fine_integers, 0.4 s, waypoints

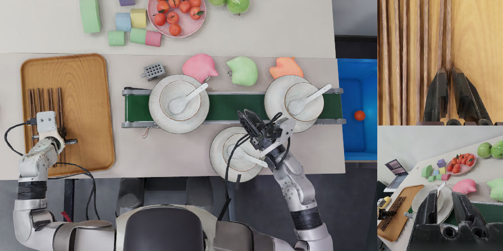R 273 -190 235, 80 56 -21, 40 -76 -51, 17. L 254 319 16, 48 6 -88, 13 -99 0, 7. Camera 162 1 934, 12 -8 -99, 0 -100 8
27347,-19005,23457,-20182,-602,-13681,1715,25422,31877,1599,-30053,-1958,-7679,719

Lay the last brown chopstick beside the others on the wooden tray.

27347,-19002,23446,-20196,-607,-13661,1848,25570,31589,1514,-30145,-1874,-7656,1954
